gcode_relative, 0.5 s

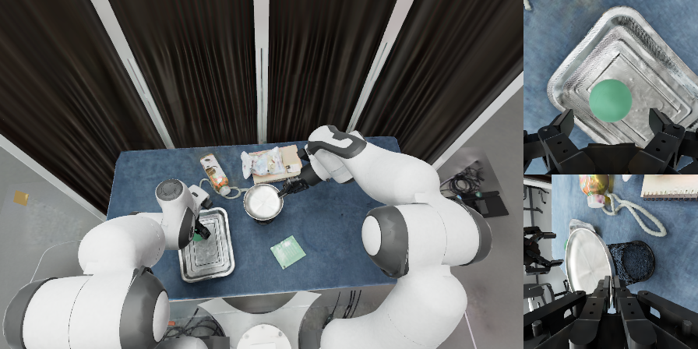R 497 -89 132, -23 74 -63, 20 -60 -77, 3. L 404 224 86, 0 0 -100, -62 -78 0, 85. Camera 50 -4 1171, 45 -1 -89, -5 -100 -1

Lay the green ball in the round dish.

T1 G91 G1 X-0.2 Y0.5 Z0.0 A0.1 B-0.3 C0.3 S0.4
T2 G91 G1 X0.5 Y-0.1 Z-1.3
